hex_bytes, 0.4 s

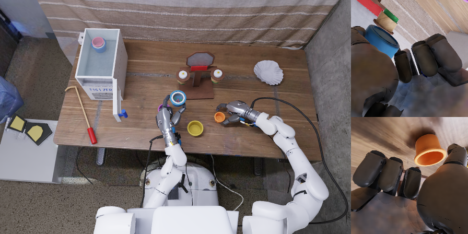R 266 1176 479, -46 88 -11, 17 -3 -98, 68, tips -58 -125 234, -59 -205 235, -22 -142 136, 2 -144 130, 17 -149 127. L 24 1010 490, 56 27 78, -81 1 58, 59, tips -78 136 216, -80 209 217, -40 149 120, -16 154 117, 1 158 112. Camera 1221, 1 93 38, 100 -1 0

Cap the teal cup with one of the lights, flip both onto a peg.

7AD80D77C7FA8057FD3F47FB80C8008008008008008008008008008008008008008008008008008008008B4800800800800800800800800800800800800800800800
